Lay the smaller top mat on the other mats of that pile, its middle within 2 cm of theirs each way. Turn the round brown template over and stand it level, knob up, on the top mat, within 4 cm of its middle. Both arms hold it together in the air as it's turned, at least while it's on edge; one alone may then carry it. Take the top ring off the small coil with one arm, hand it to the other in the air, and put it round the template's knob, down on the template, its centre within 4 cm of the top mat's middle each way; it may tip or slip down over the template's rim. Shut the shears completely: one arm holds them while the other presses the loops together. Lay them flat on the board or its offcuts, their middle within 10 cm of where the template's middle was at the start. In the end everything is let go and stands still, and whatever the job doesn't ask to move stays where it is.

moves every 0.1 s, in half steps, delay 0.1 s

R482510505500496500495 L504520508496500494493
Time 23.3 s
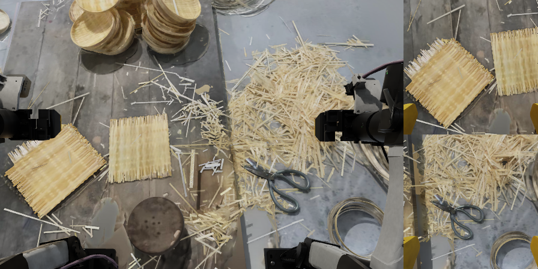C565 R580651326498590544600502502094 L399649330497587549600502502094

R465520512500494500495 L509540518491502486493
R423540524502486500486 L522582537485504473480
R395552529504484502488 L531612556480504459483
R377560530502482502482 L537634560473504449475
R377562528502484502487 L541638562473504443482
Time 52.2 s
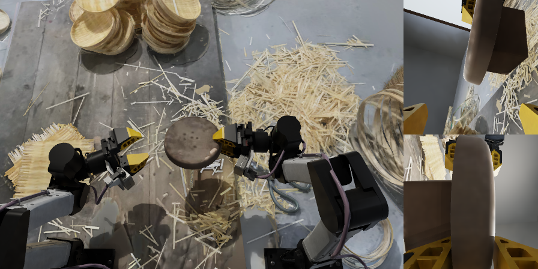C565 R506680332400500504501401512027 L461679327594501535510595471076

R500500496 L524490493532528506500
L514488497520518503500
L506486500514512501500
L506486504510508499500
L504488504508506500500
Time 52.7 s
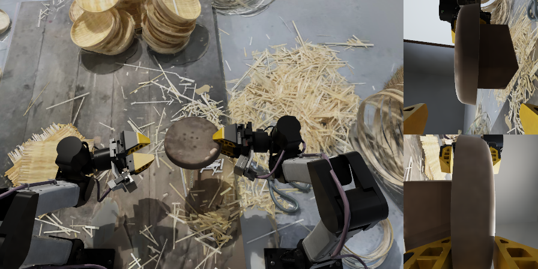C565 R506680332400500504501401511027 L464680325597501523503599483076

L504488506506506500500
L502490504504504500500
L502496502
hold
hold
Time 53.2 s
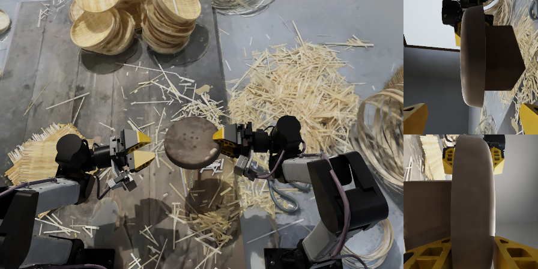C565 R506680332400500504501401511027 L465678326598500520503599487076

hold
hold
L511500509500510498500
L523500515500518498500
L541500522500532496500
L553496521500540494500
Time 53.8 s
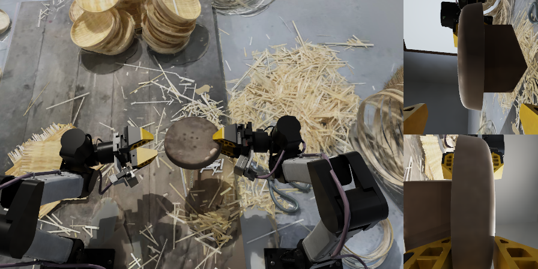C565 R506680332400500504501401511027 L467679328599500514502599487076

L555498513496532496500
L552502499492522498500
L540498492494512498500
L528500497494504498500
L512500501
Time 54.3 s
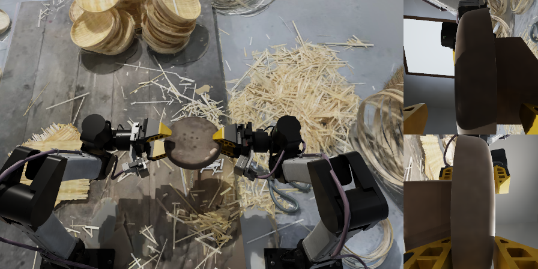C565 R506680332400500504501401511027 L478679330600497496502599487076

L504498506
L502498506498496500460
L502498506498496500460
L502498506498496500460
L500496506500496500463
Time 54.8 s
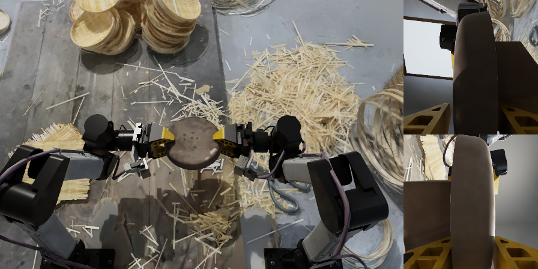C565 R507680332400500504501401511027 L479679330600497495502599485032

L500496506500496500474
L500496506500496500474
L500496506500496500474
L500496504
L500496504
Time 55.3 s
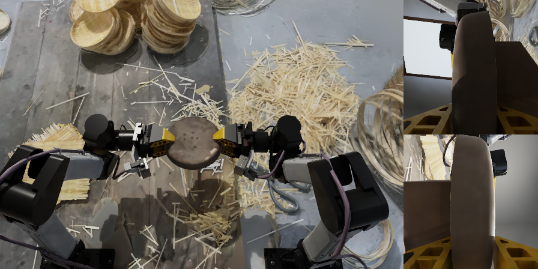C565 R507680332400500504501401511027 L479679330600498495502599485027

L500496504
L500496504
L500496504
L500496504
L500496504
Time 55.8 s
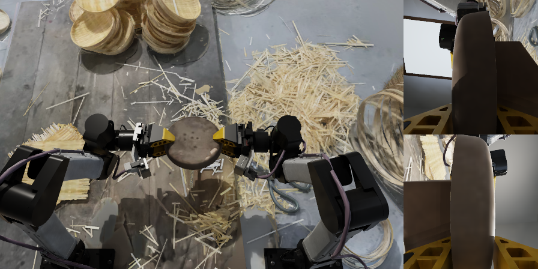C565 R507680332400500504501401511027 L479679330600498495501599485027

L498498504
L498498504
L498498504
L498498504
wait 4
R500502500486500501490 L500498502486498499490
R500502498472500501490 L500498502472500499490
R500504498436500503490 L500500502436500501490
R500508496404498503490 L500500502404500503490
R500508496376498504490 L500500502376500504490
R498508496360498505490 L500502502360500505490
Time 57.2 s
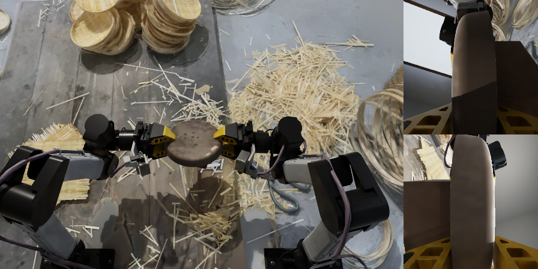C565 R507680333400500505502409541027 L479678331600497496501590456027

R498510496348498506490 L500502500348502504490
R498510494342496506490 L500504500344502504490
R498508494340496506490 L498506500340502504490
R496508494338496506490 L498508500338504506490
R496506496340496506490 L498510500338504506490
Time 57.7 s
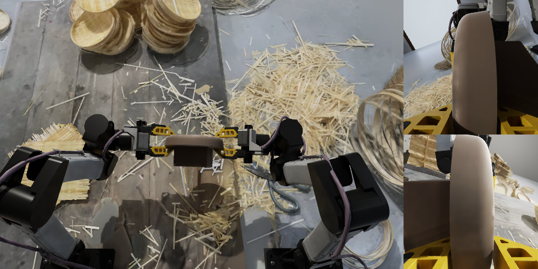C565 R507682333400500504504476597027 L480679333600498499499521402027

R496506494338496506490 L498508498338504506490
R496504494344496506490 L498508498344506504490
R496502496350496506490 L498506498350506504490
R496502496380498504490 L496508496378508502490
R496502496406498503490 L496508494406508503490
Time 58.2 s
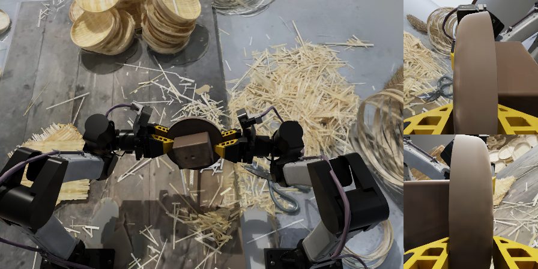C565 R507684331400499503501564577027 L480682334600500501501434425027

R496504496442498501490 L498510492440510501540
R496506498466498500490 L498508492464510502540
R496504498482498499490 L497510490482510501540
R494502498490498501490 L499512484492514502530
R494500498494498500490 L499510482498516502523
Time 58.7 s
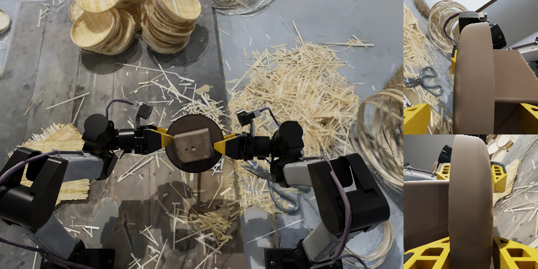C565 R507685331400499503501584555027 L479682336600501505503413451078

R494498498 L501510478502518502508
R494500498 L501510478502518502500
R494500498 L501510480502516502500
R496500498 L501510482502514502500
L481510485500510502500
